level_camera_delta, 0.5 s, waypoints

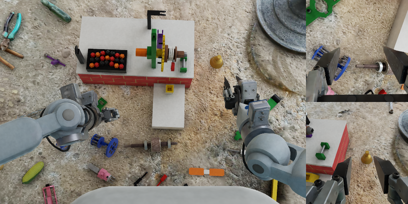R 229 955 325, -10 58 81, 99 -1 13, 33. L -138 1061 231, 23 95 21, 93 -28 24, 63. Camera 1201, 0 97 26, 100 0 0

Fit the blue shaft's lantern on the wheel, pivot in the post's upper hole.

R502502498500500499501 L470534458470445477501
